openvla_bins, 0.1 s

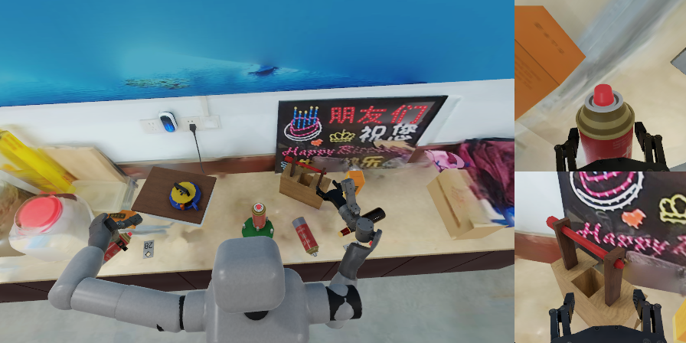R 295 61 1123, -33 -59 73, 94 -30 18, 72. L -652 336 1247, -23 44 87, 72 68 -16, 71. Camera 1249, -2 -55 -83

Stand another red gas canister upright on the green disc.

128 128 128 128 128 128 255 128 127 128 128 128 128 241
